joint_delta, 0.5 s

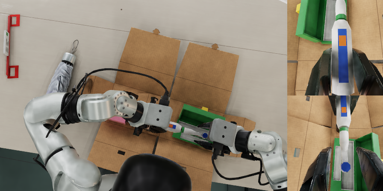R joints -36 -77 28 -27 46 22 59, 201 -80 105, -5 76 -65, 100 6 0, 35. L joints -55 61 -38 -42 -56 62 -29, 198 11 82, 5 -71 -70, -100 -7 0, 24. Camera 77 26 922, 21 7 -98, 33 -95 0

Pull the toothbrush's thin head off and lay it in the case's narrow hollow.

R456556538469483567455499 L499500500500500500500476
